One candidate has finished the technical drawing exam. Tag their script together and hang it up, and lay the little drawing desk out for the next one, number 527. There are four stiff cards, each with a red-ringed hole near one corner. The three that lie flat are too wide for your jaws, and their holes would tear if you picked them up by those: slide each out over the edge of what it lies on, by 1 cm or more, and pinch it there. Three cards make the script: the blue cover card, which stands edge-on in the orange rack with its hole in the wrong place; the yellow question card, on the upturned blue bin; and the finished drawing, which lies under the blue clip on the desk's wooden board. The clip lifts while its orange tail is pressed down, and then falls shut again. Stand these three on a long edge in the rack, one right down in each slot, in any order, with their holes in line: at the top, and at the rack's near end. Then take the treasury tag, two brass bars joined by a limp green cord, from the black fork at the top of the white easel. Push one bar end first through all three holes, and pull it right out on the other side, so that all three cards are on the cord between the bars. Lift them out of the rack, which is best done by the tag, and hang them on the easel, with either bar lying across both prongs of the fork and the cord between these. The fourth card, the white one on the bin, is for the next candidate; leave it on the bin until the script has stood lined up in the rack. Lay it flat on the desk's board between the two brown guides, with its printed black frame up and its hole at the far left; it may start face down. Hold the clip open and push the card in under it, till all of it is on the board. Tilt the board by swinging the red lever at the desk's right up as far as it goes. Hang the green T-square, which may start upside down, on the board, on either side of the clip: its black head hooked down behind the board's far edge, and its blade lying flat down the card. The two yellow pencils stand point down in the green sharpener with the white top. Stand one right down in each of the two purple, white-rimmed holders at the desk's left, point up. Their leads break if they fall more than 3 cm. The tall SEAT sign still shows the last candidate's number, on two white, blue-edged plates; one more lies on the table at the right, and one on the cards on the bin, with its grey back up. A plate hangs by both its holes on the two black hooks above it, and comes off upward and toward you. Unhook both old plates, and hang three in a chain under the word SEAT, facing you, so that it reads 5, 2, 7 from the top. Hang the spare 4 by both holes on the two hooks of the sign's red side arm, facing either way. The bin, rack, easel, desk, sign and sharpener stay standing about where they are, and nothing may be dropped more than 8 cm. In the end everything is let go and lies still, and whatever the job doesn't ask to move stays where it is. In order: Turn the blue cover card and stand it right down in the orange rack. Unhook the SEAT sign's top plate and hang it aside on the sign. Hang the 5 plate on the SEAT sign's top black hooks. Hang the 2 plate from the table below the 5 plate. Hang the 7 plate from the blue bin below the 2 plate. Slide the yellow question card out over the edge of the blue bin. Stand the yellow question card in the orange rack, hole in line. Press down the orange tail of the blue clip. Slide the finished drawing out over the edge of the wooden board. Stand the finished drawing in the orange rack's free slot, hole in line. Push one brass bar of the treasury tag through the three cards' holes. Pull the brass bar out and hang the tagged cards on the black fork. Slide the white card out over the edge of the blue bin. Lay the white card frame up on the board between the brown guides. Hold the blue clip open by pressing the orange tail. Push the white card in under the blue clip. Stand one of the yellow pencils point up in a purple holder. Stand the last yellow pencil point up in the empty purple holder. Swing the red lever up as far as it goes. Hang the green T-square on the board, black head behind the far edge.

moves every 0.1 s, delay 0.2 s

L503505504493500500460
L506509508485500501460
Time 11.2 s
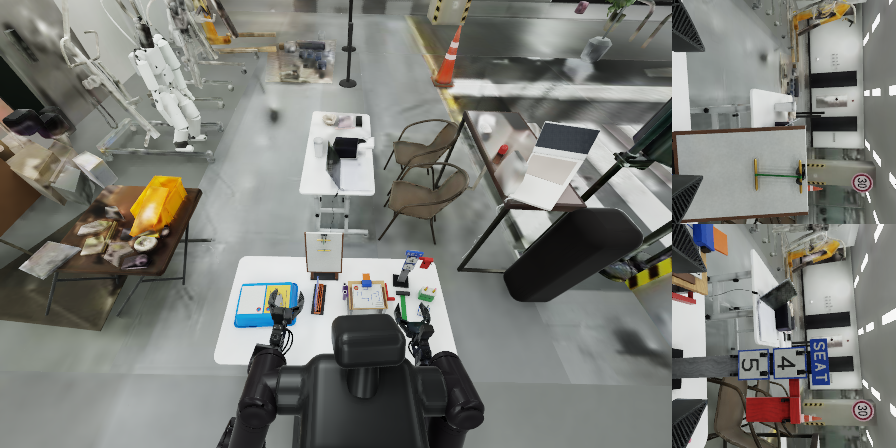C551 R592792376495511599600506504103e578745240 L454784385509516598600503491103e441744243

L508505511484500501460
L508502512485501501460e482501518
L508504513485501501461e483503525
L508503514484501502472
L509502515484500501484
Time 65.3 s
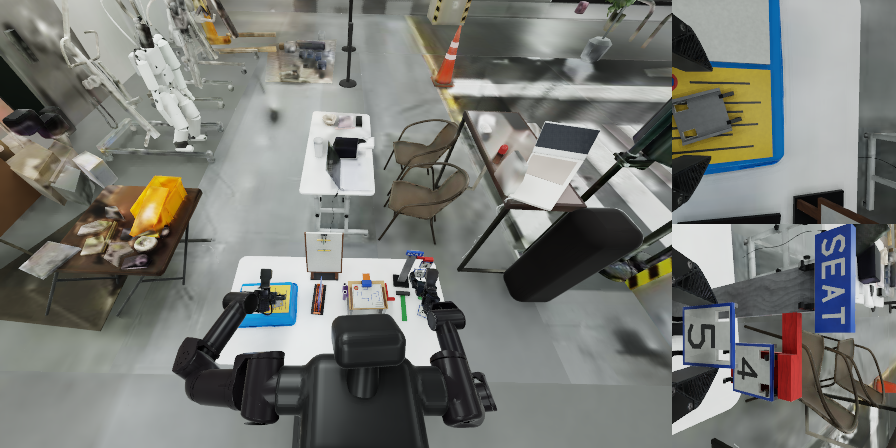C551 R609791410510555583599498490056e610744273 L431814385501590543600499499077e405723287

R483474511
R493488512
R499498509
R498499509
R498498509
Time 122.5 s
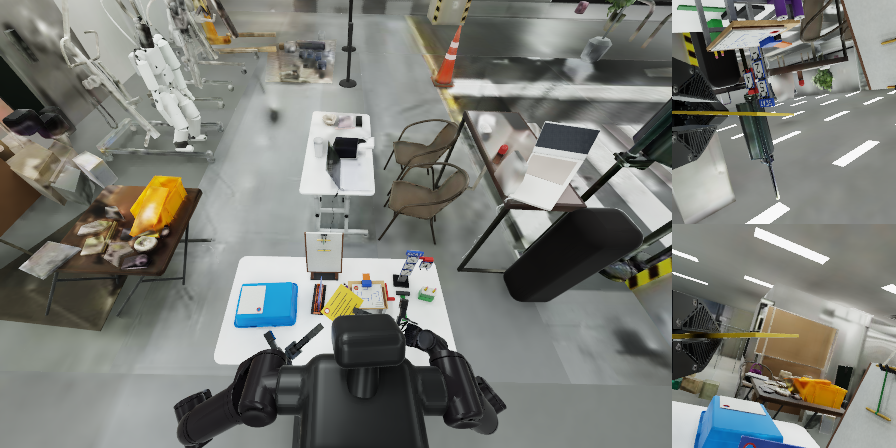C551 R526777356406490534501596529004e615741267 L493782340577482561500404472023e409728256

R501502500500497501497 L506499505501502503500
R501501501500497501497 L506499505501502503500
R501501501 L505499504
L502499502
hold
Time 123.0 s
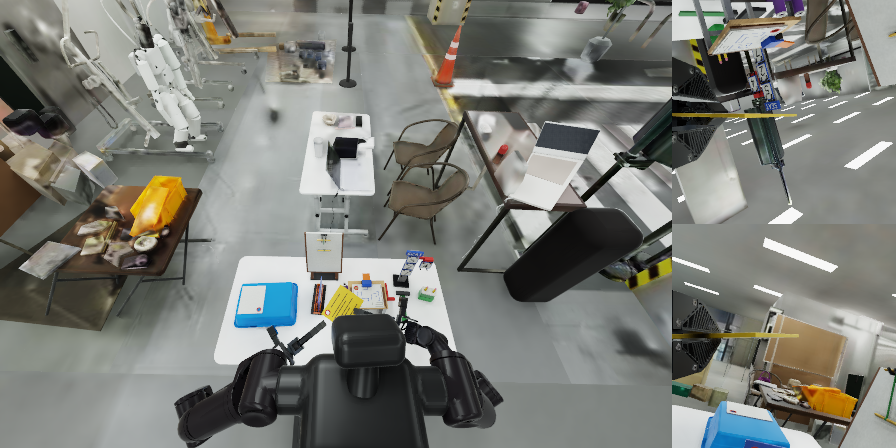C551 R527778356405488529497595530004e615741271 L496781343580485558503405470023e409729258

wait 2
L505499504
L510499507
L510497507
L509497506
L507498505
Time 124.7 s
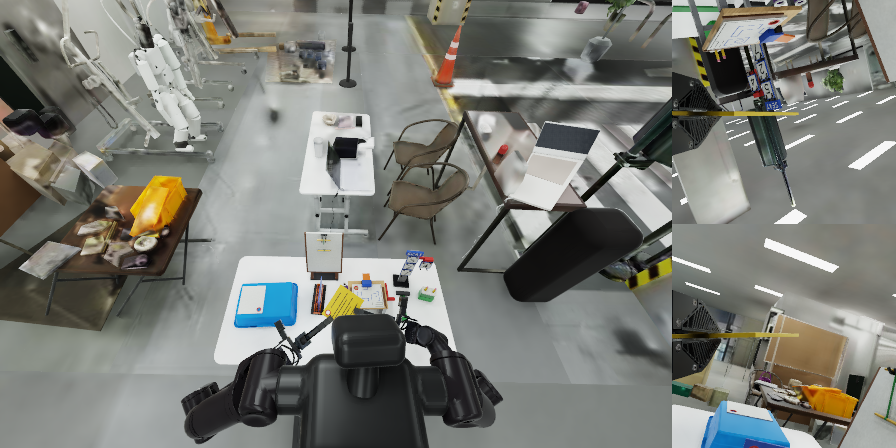C551 R527778356405488529497595530004e615741271 L503780348580485558504405470004e412732260

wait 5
R500500500500500500521
R500500500500500500521
R500500500500500500518
R500500500500500500508
hold
hold
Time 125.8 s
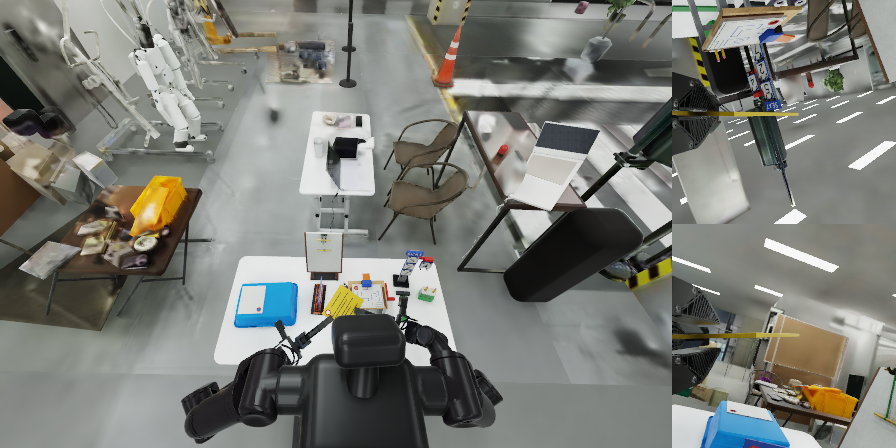C551 R527778356405488529497595530022e615741271 L503780348580485558504405470004e412732260

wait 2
R515503499501501498500
R529507498502501496500
R529508499501501495500
R519510509502503490500 L488503507502495506496
R512511518503504485500 L476505515505490513496
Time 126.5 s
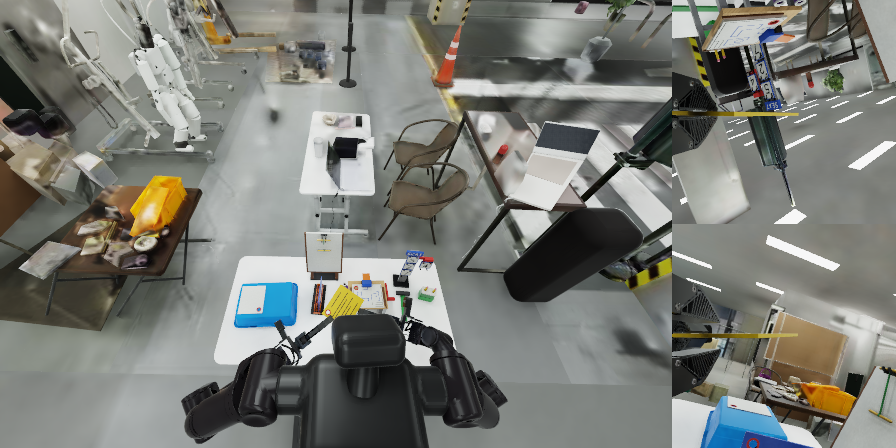C551 R533779355405490529500595531024e618739270 L503780348580485558504405470004e412732260

R511509523505505482476 L470505517506489515496
R511509524505505482476 L471504516506489514496
R510508523505504482484 L471504517506488515496
R510509524505504482500 L471504517505488515496
R509507525505504483500 L471504517505490515496
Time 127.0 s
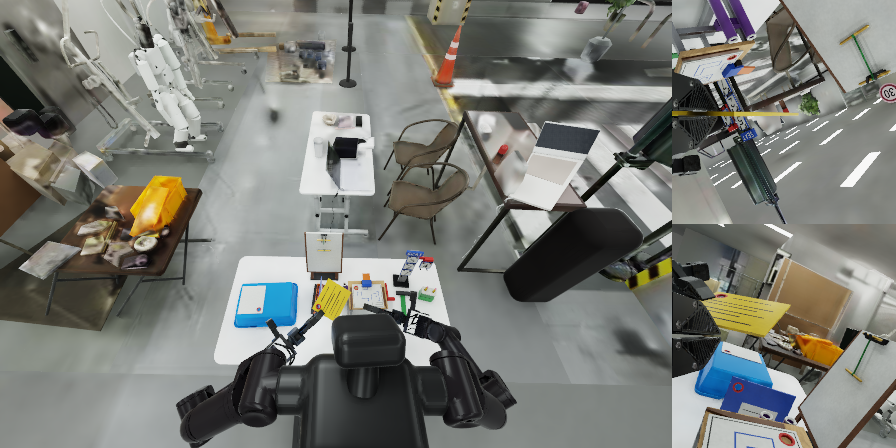C551 R539785364408515537529590534001e622736270 L491783356571496570530412464004e410729257

R509507525505505482500 L471504517504491516496
R509507525505505482500 L470505518503491517496
R509506525505504483500 L470504517503491517496e499498498
R509507525504502482500 L473505517503491517496e501501498
R507507525503501482500 L475506517503491516496
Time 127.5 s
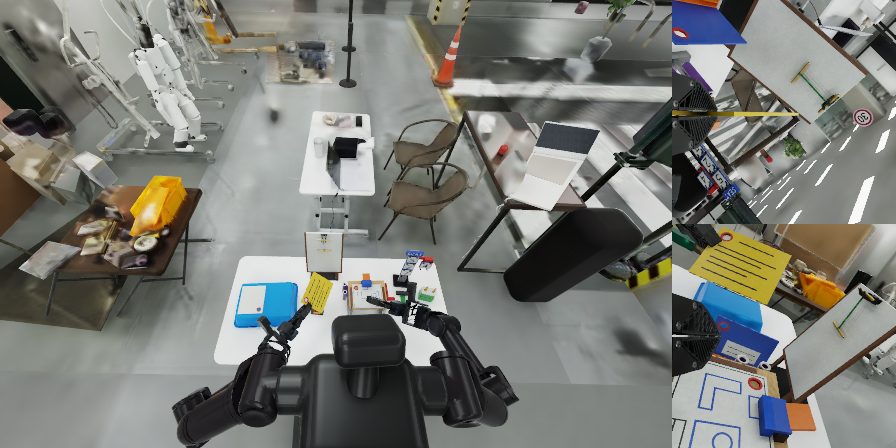C551 R545791376421541546559573535000e623735273 L477786366556509582561428466004e409728256

R507505526503500482500 L482511516502492517496
R507505526502499482500 L487513517502492518496
R507504527502499481500 L496515515501493517496
R507505529502500481500 L501519513500493517496
R506504528501499482500 L508523512500494517496
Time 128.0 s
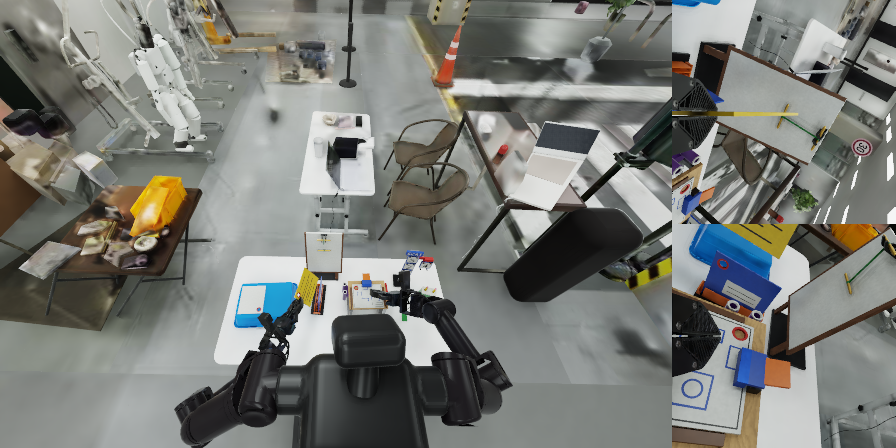C551 R550798387440565547580548535000e622735284 L467793374538521590585453475004e411731257

R506505528501499482500 L512526512499494517496
R506504529502499482500 L515527512499494517496
R505504527502499482500 L516526512499494517496
R502500518501500490500 L511515508499496510496
R501500516501500492500 L512512506500497507496
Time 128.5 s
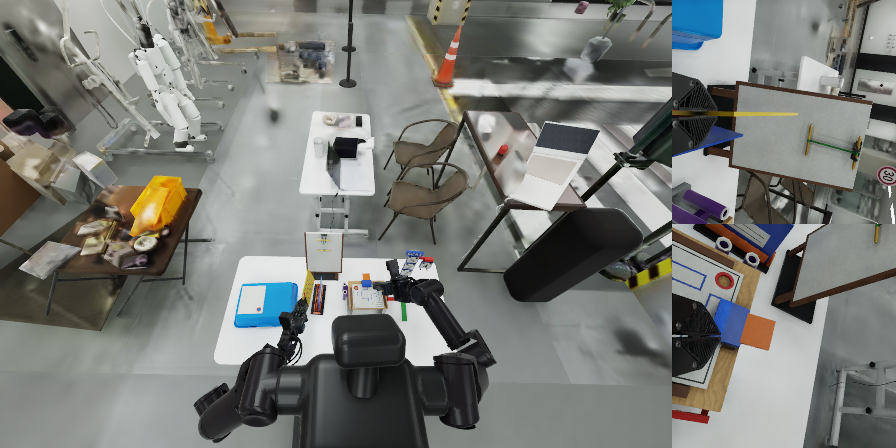C551 R555803399465581547591518536000e615734299 L471806379519531593598483486004e421739260

R506505515500500489500 L510515506500497508496
R502503515501499490500 L514517505499498507496
R501499513501499493500 L509510505500498506496
R501500506500500497500 L508507503500499503496
R500498503 L508507501
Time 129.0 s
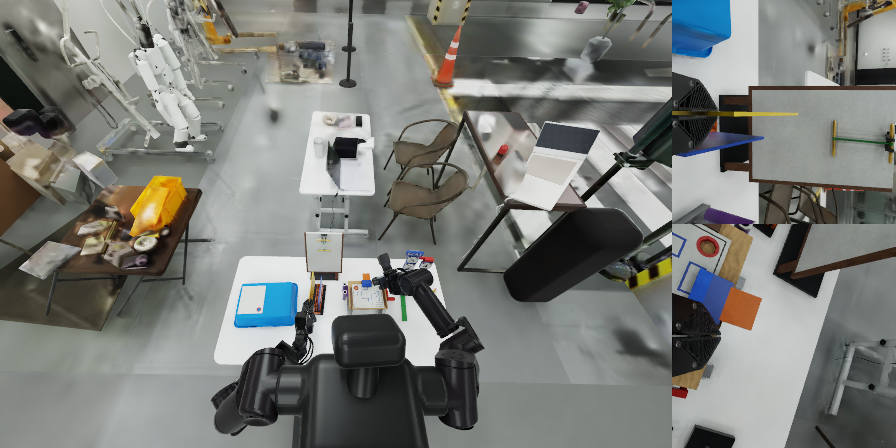C551 R557805406480586546593502537000e609733308 L476814381509534594600498491004e430745264

R501499502 L507506501
L507504501
L507503501
L507503501
L507503501
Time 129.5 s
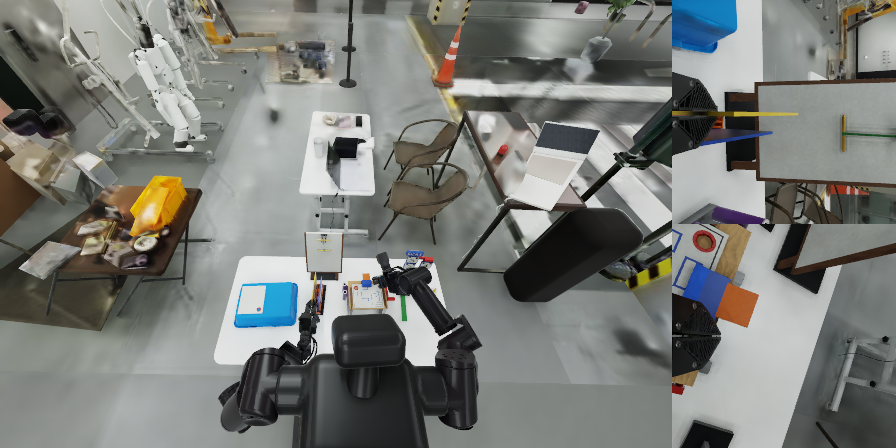C551 R558805407481587546593500537000e608732309 L479818381507535593600500492004e434747265

L505502501
L503500501
L501498501
L501498501
L501498501
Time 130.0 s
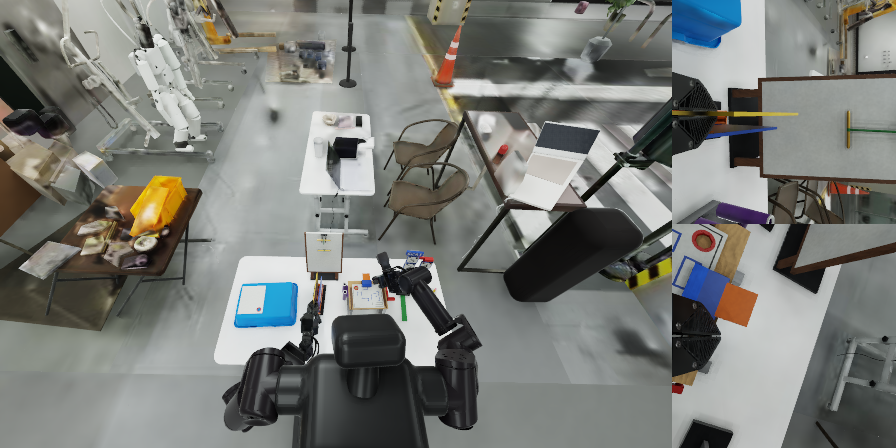C551 R558805407481587546593500537000e608732309 L481820381507535593600500492004e436748266

L501498501
L501498500
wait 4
L500504499
L499508499500501499496
L499511499
L499510500
L499510500500499498496
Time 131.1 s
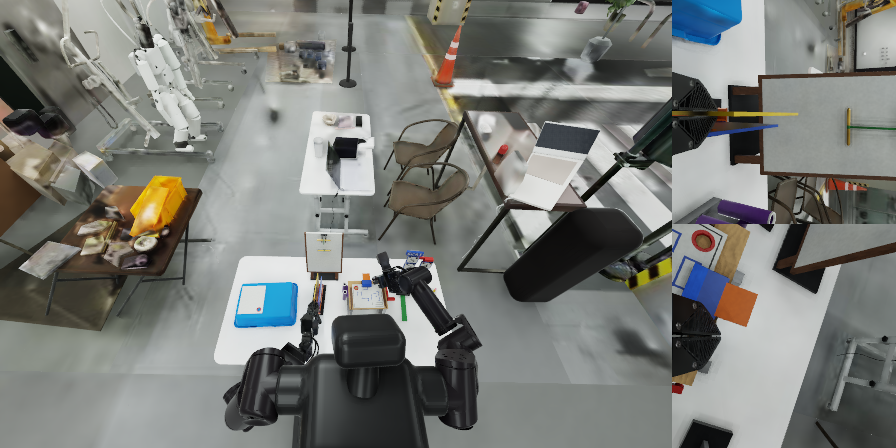C551 R558805407481587546593500537000e608732309 L481821381509534594600499491004e437748266

L499511500
L498509501
L499507501500500498496
L498506502
L499507501499500498496
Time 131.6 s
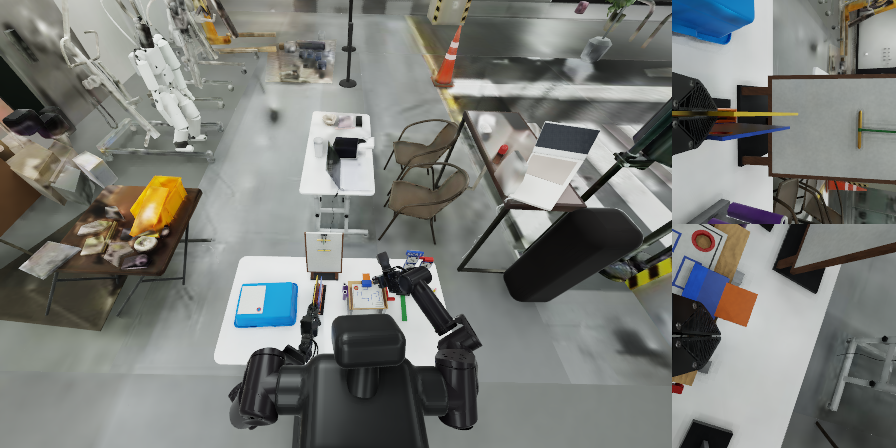C551 R558805407481587546593500537000e608732309 L480825381509534594600497491004e440749268

L499506501
L499505501
L500505500
L500504500
L500502500
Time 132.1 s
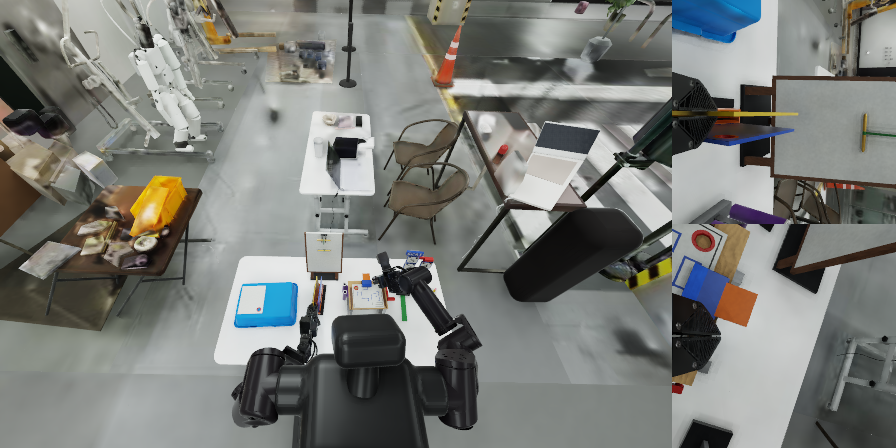C551 R558805407481587546593500537000e608732309 L480828381511534593599495491004e442750269

hold
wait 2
L500501500500499499514
L500501500500500499508
L499500500500500500506
L498500501
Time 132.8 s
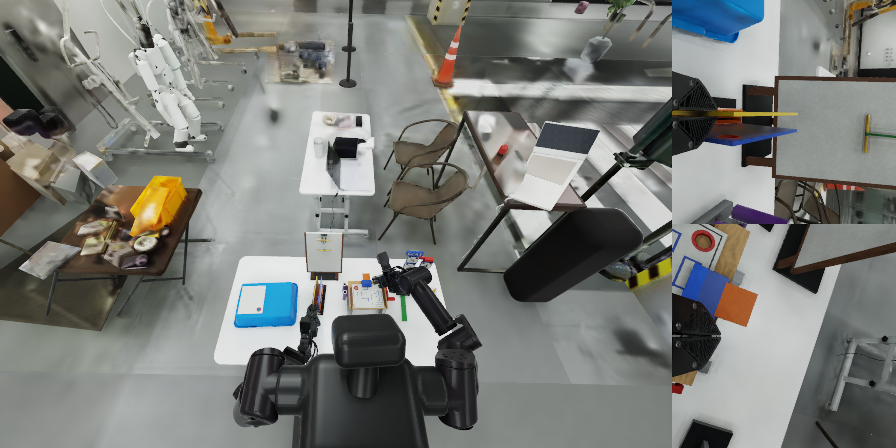C551 R558805407481587546593500537000e608732309 L480828381511534593599494491008e443750269

hold
hold
L499495486
L498489472
L499494474
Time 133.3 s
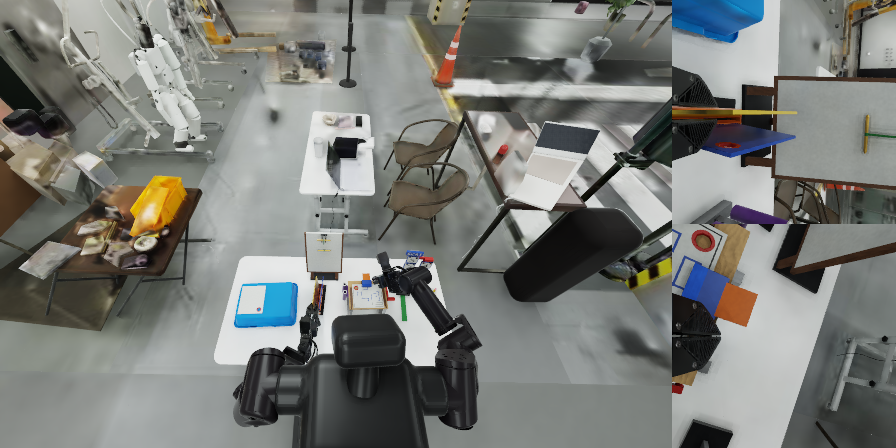C551 R558805407481587546593500537000e608732309 L480828381510534594599494491011e442750268

L501487479498504500500
L502474482498506501500
L500468481498506501500
L508469484497507501488
L514468490497509502488
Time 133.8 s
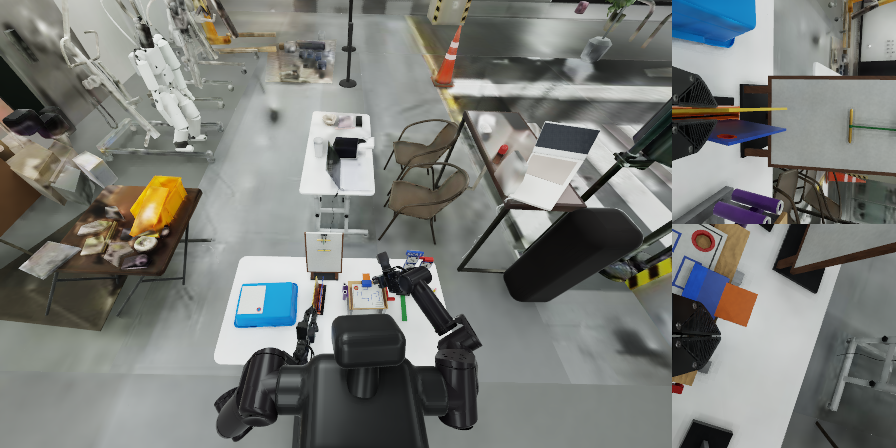C551 R558805407481587546593500537000e608732309 L479818372514535593599495487011e430745260

L515469494498509502493
L520480505499508501500
L527489514498508501500
L531490521499508501500
L532489525500507500500e511510517
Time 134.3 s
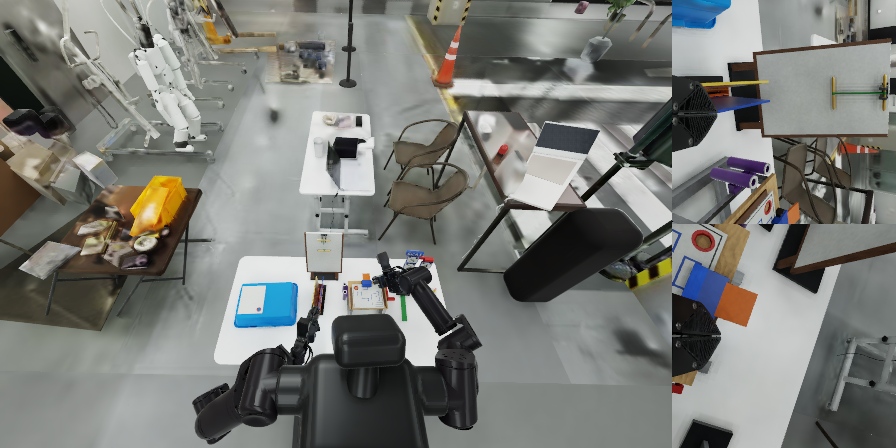C551 R558805407481587546593500537000e608732309 L486807369525540588596498473000e419737260

L532493525499506500500e514512517
L531493525500506500500
L530492526500507501500
L530495525499507501500
L531493526500506500500
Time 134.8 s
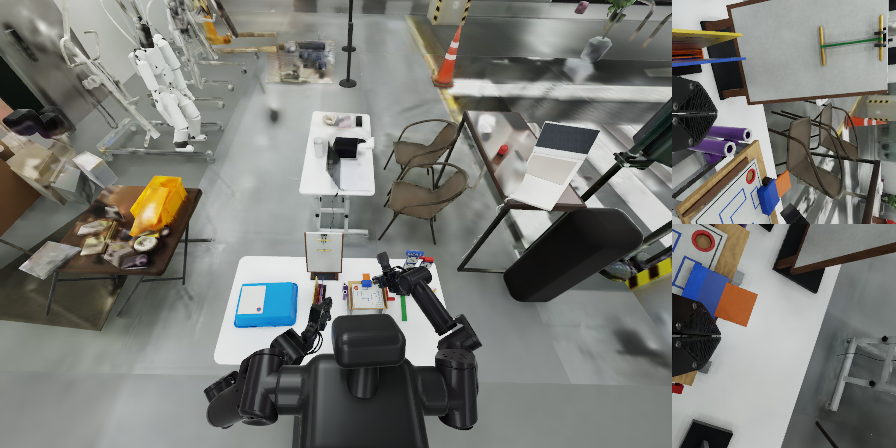C551 R558805407481587546593500537000e608732309 L502804379535543583592498462000e424742269

L531494525500506501500
L531495524499507501500
L531493525499507501500
L530493526499506501500
L531494525499506500500
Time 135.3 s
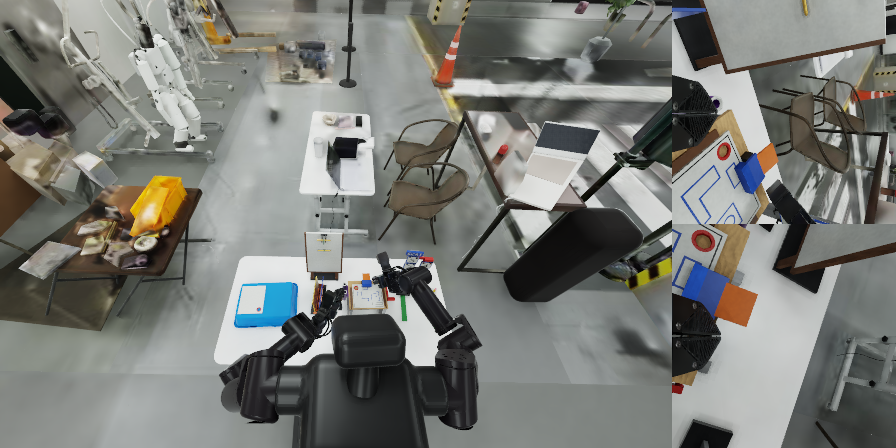C551 R558805407481587546593500537000e608732309 L517803390544546578587500451000e432745282

L531494525499507500500
L531495524499507501500
L531494525500506501500
L529494523500506501500
L519496515500504501500
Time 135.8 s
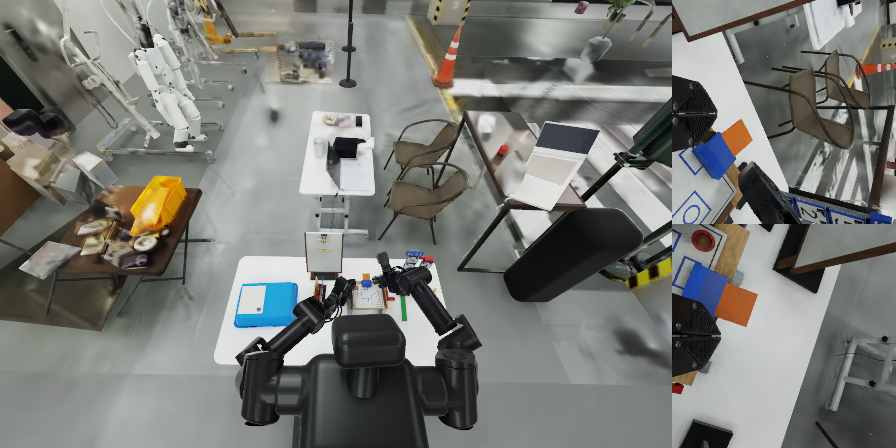C551 R558805407481587546593500537000e608732309 L532801402551548571581499442000e441746295

L515496513500503501500
L515499510499504501500
L515497511500503500500
L512497510500502500500
L510499506500502500500
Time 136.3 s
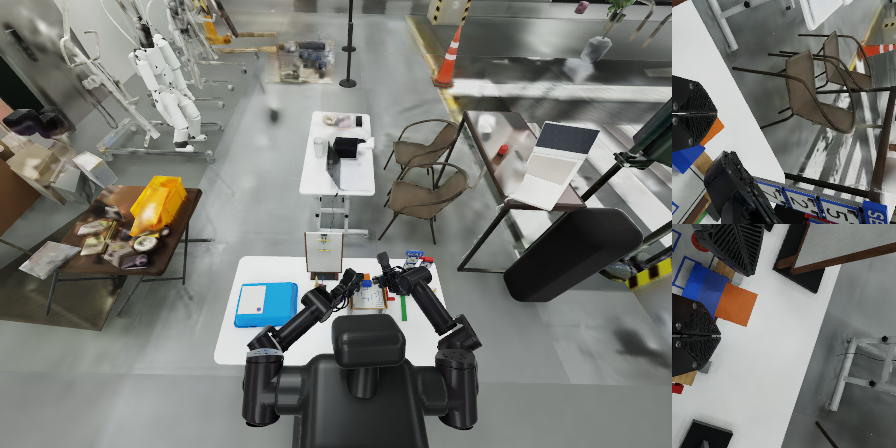C551 R558805407481587546593500537000e608732309 L541799408556549567577500436000e449744304

L508499505500502501500
L507500505e502494511
L508499505500502500500e502493512
L507498505
L505499505499502501500
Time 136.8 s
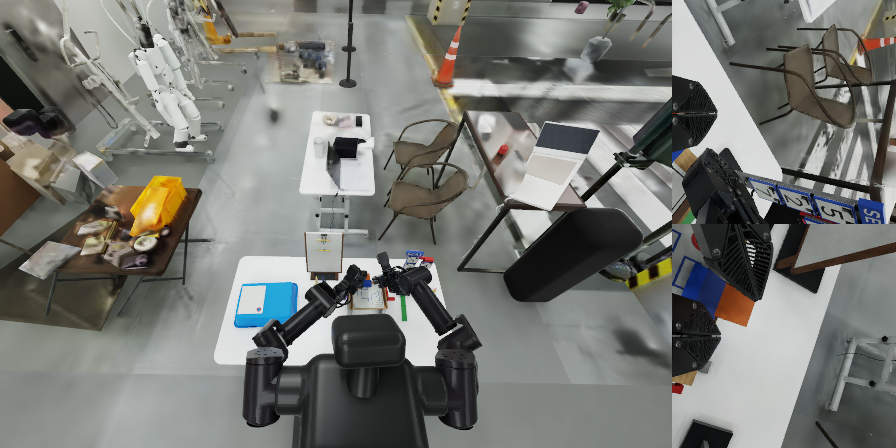C551 R558805407481587546593500537000e608732309 L546799411557550565575500434000e452742308

L506499501
L502499501
hold
hold
hold
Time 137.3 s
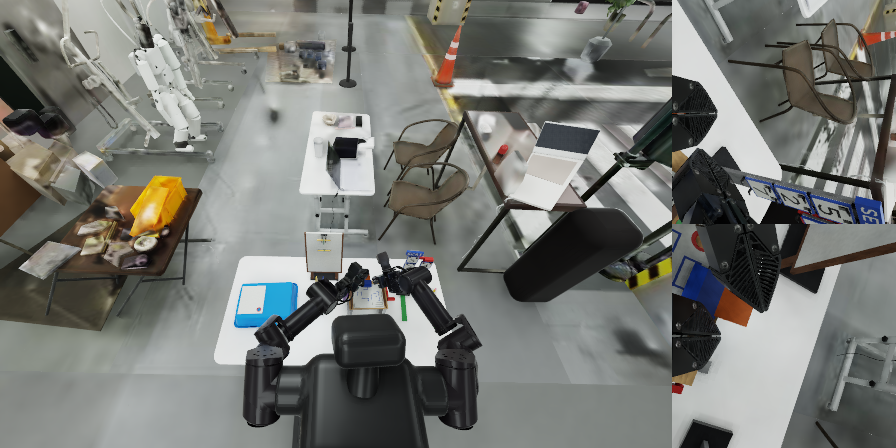C551 R558805407481587546593500537000e608732310 L547798413558550564574500433000e454741311

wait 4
R501510500 L501510499
R501519501500501499500 L501521499
R501520499 L501521498
R499516497 L501517498
R501509491 L501508499
R501505483 L500504499
R502506478
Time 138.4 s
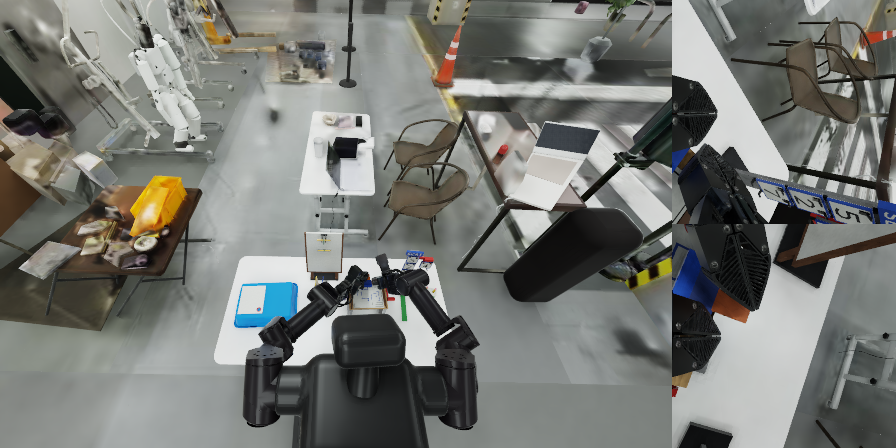C551 R558810408482586548593500536000e607733309 L548805413558550564574500433000e457741311

R504506479 Le496496505
R504505478 Le495496506
R503505478 L498500501
R502506483
R502506488
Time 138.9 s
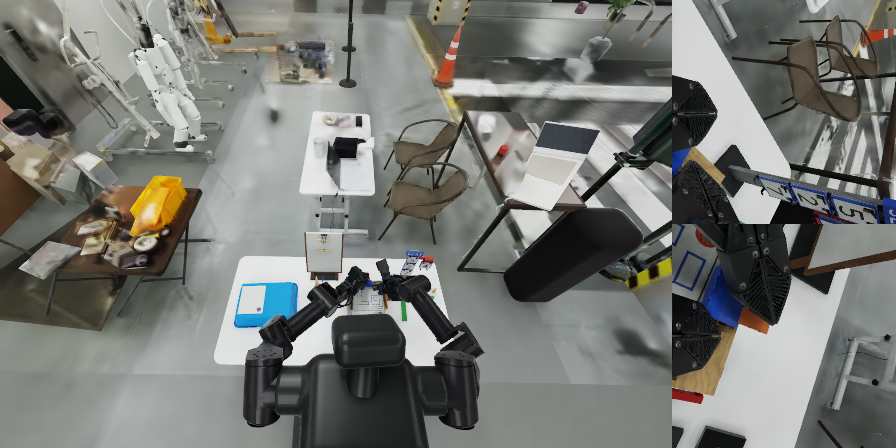C551 R558810401482586548593500536000e609735303 L548806412559551563573500432000e456740312

R502493485502500501524 L500487499
R501481481506500502524 L500473499
R501485476510500503521 L491468492498499495526
R500494471512501504508 L481473485496499492526
R501504467509501503500 L476485482495499493522e465497489
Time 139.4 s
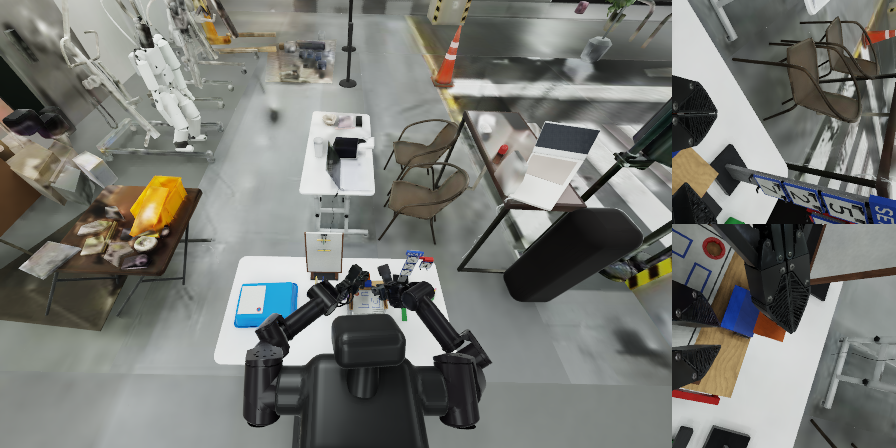C551 R557804395480582554593499536019e614736295 L548800411559551563574499432002e452740312

R500505467509500503500 L477488480494499492509e466496487
R500502471510500503500 L476487478494499492500
R499504467509500503500 L475488477494499492500
R499504467510500504500 L475488477493499491500
R498503466510500504500 L474487476492499491500
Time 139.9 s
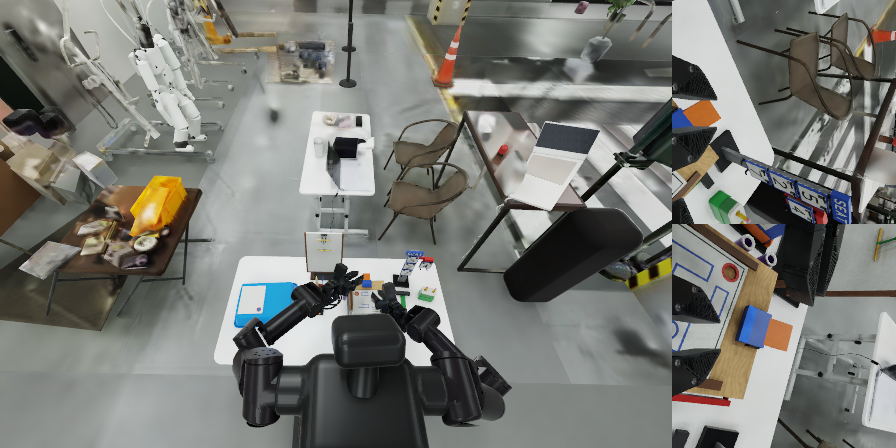C551 R556801385477566571594497533023e622736274 L536791403565548559574481435025e435738306

R498505466509500503500 L474488477493499491500
R498503468509500503500 L474488477493499491500
R500504468510500504500 L474489476493499491500
R500504469509500504500e494498470 L474487477494499492500
R499506468509501503500 L474488476492499492500
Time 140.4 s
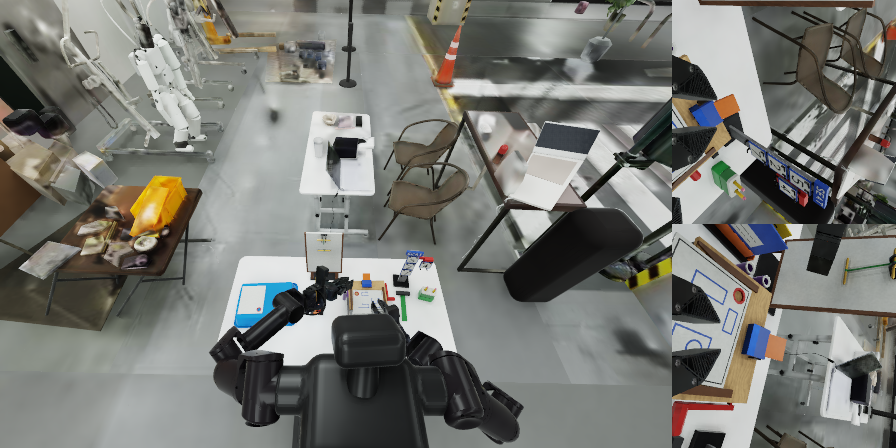C551 R555798373474547584595496532023e624733259 L524784392571544554570461440025e421735296

R498502470510502504500 L474487476491499492500
R498504471509501504500 L474488478492499493500
R499505481500505517500 L475488477492500493500
R501506492490509529500 L475488476492500492500e479480480
R501503498488511532500 L474488478492499493500e480478480
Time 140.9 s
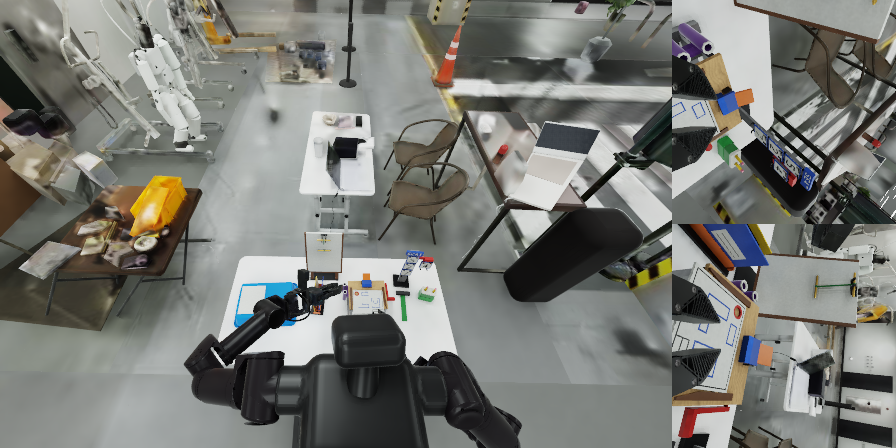C551 R553797360472528592596500529023e619734247 L511777381577541549564444447025e408726287

R500500498489511532500 L474489476491499493500
R499501497488511534500 L474488476491500493500
R500501498488510533500 L474489477491500493500
R500500498489510532500 L474489477491499493500
R500500498489511533500e487500485 L474490476491499493500
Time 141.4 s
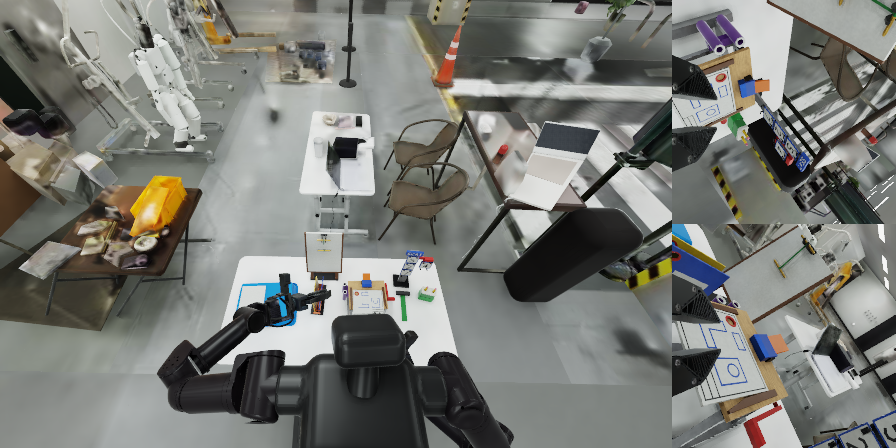C551 R554798359472528592581558506023e612736242 L498769370582537543555428457025e397714279

R499500498489510533500e487500485 L475491476491500494500
R499500498486512539500 L484497485494500497500
R500499499483515546500 L494501495
R499509500497509530500
R500518501510503511500
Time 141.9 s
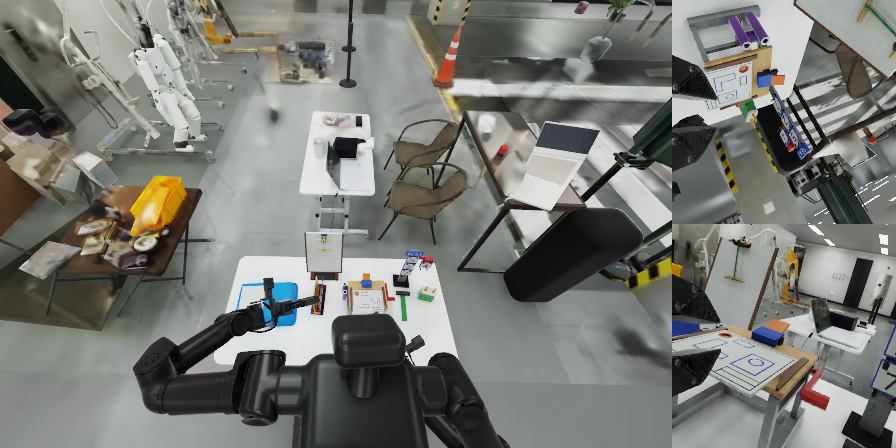C551 R554799359472529592524594478023e606737237 L488764362586534539548419466025e390698276

R501528500509501503500
R499515502505500502500
R499511502504500502500
R499511502506500502500
R499513501505500502500
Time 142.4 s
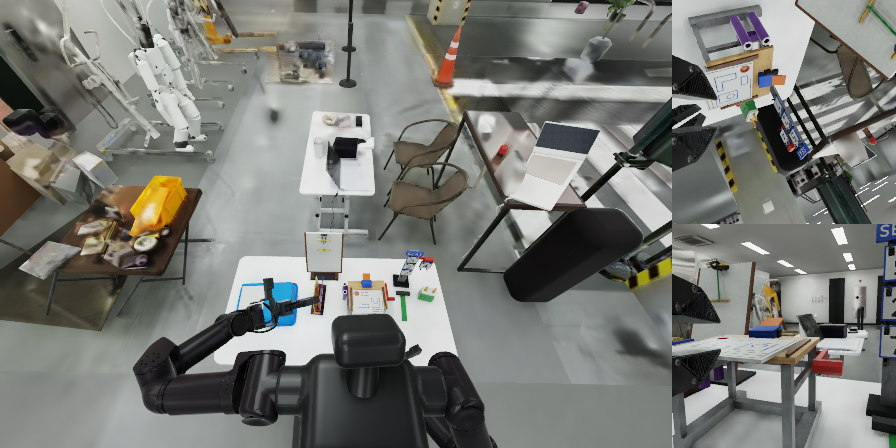C551 R554805360472513595504599487023e600741239 L488764362586534539548419467025e390698276

R498510502504500502500
R499508502504500501500
R499508501504500501500
R499508501503500501500
R498508501503500502500
